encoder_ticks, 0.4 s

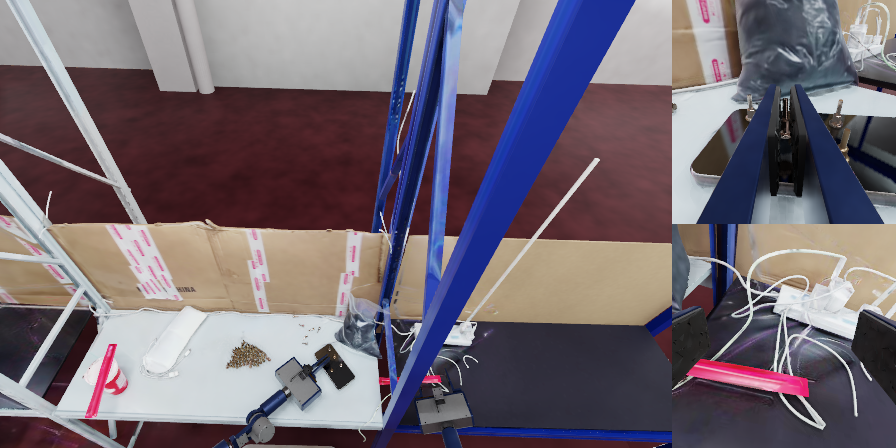R joints -138 69 119 -144 33 34 -15, 388 -400 127, 93 -1 -37, 10 -96 27, 86. L joints -83 -97 137 -82 -21 -3 31, 473 -43 45, 68 -72 -11, -73 -69 0, 4. Camera -43 -56 1281, 70 -1 -71, 1 -100 2
479,2839,3407,405,2424,2430,1882,86,1109,947,3607,1118,1807,2017,2399,4

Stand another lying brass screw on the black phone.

479,2839,3407,405,2424,2430,1882,86,1099,952,3618,1150,1799,1984,2394,0
